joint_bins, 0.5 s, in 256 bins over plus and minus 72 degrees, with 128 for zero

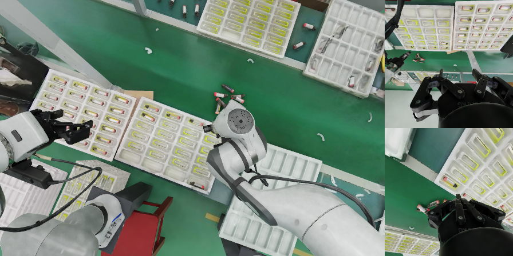R joints 5 32 32 -112 -23 144 17, 519 33 94, 7 12 -99, -57 82 6, 0. L joints 2 -63 9 -161 4 126 7, 350 417 398, 48 -1 -88, -1 100 -2, 88. Camera 367 76 930, 13 6 -99, 36 -93 -1

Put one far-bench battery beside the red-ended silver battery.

137 132 119 141 126 122 150 92 128 128 128 128 128 128 128 255
